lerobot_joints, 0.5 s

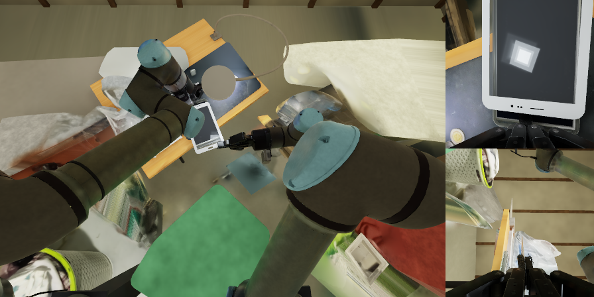R joints 68 -40 95 -56 -29 -88, 532 -123 41, -12 99 -1, 0 1 100, 3. L joints 58 -45 80 -138 -99 -52, 707 -24 27, 9 -24 -97, -34 90 -26, 0. Camera 278 -112 779, 31 -2 -95, -2 -100 2
{"right_j1.pos": 67.9, "right_j2.pos": -40.4, "right_j3.pos": 94.5, "right_j4.pos": -55.9, "right_j5.pos": -28.8, "right_j6.pos": -88.0, "right_grip.pos": 4, "left_j1.pos": 58.3, "left_j2.pos": -45.1, "left_j3.pos": 79.7, "left_j4.pos": -137.5, "left_j5.pos": -99.3, "left_j6.pos": -52.4, "left_grip.pos": 0}

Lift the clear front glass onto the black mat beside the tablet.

{"right_j1.pos": 64.3, "right_j2.pos": -38.5, "right_j3.pos": 89.5, "right_j4.pos": -52.7, "right_j5.pos": -32.3, "right_j6.pos": -88.2, "right_grip.pos": 0, "left_j1.pos": 58.3, "left_j2.pos": -45.1, "left_j3.pos": 79.7, "left_j4.pos": -137.5, "left_j5.pos": -99.3, "left_j6.pos": -52.4, "left_grip.pos": 0}
